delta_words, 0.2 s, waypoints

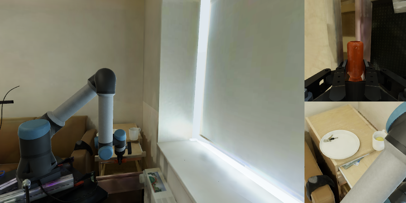R -232 589 1055, -12 88 46, 20 47 -86, 29. Camera 540, 0 13 99, 100 -2 0

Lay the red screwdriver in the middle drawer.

R left 3 down 1 away 10 tipaway 0 close 28
